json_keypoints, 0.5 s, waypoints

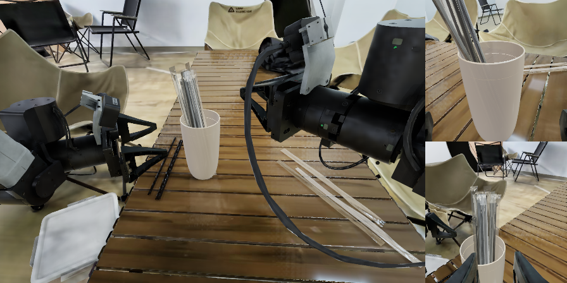R 338 -6 246, 70 71 -7, 72 -70 1, 29. L 352 180 133, 50 -87 -7, -87 -50 0, 98. Camera 10 16 387, 80 11 -59, 12 -99 -2
{"right": {"points": [253.9, -91.9, 253.5, 319.9, 11.0, 245.5, 355.3, -23.6, 245.7]}, "left": {"points": [292.5, 283.9, 141.0, 300.9, 150.8, 132.5, 402.9, 209.2, 133.0]}}

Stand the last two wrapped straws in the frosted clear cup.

{"right": {"points": [254.7, -93.0, 253.4, 320.9, 9.7, 245.0, 355.8, -24.3, 245.4]}, "left": {"points": [292.0, 285.3, 133.2, 301.1, 152.3, 122.9, 403.0, 211.9, 119.9]}}
